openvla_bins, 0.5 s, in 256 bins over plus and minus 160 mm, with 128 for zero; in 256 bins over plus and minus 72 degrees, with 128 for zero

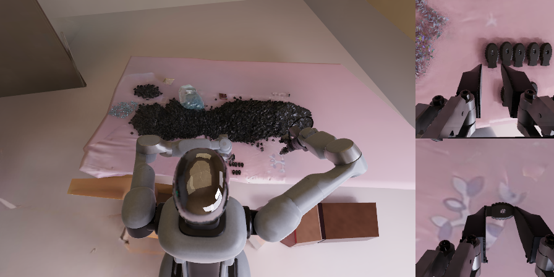R 461 86 1404, -14 32 94, 88 -40 26, 29. L 130 145 1381, 21 36 91, 98 -6 -20, 21. Camera 1273, 0 -56 -83

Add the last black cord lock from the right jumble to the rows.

128 128 128 128 128 128 58 127 128 128 128 128 128 57
